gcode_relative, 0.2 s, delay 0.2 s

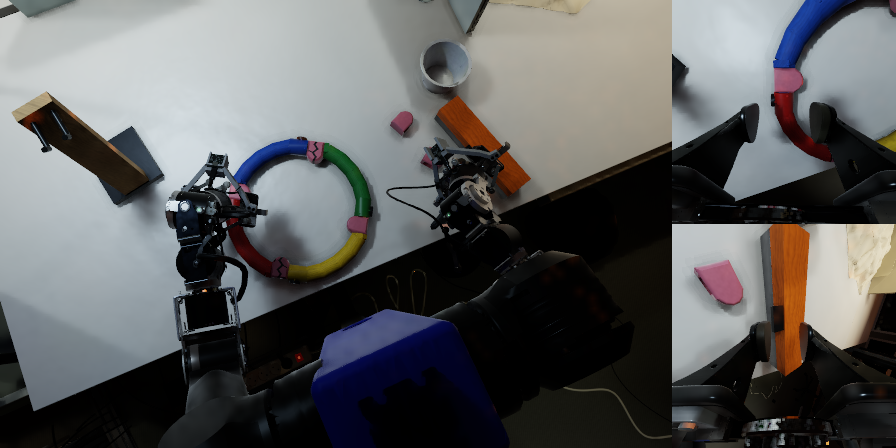R 227 -328 78, 46 -53 -71, 18 -73 66, 35. L 334 122 67, 23 -14 -96, -52 -85 0, 62. Camera 93 12 919, 14 -6 -99, -41 -91 0

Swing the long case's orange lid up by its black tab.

T1 G91 G1 X-0.5 Y0.0 Z-0.3 A0.0 B0.0 C0.0 S33.4
T2 G91 G1 X-0.9 Y-2.5 Z0.3 A-0.1 B0.3 C-0.5 S61.6
